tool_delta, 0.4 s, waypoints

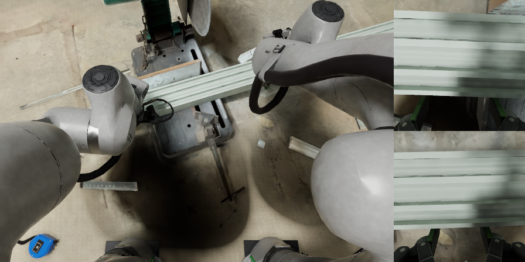R 269 728 420, -1 100 7, 95 -1 33, 64. L -195 734 258, -3 100 6, 92 1 40, 90. Camera 828, 0 95 32, 100 0 0

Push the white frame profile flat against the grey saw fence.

R525499497501502500501 L531505498499502498499
